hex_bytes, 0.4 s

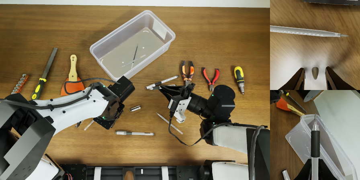R 105 606 236, -85 15 50, 24 -74 62, 10. L -80 733 163, -1 100 1, 54 0 84, 27. Camera 747, 1 93 36, 100 -1 0

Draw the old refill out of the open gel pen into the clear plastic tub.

800800800800800800FFF80280870080D802804B66
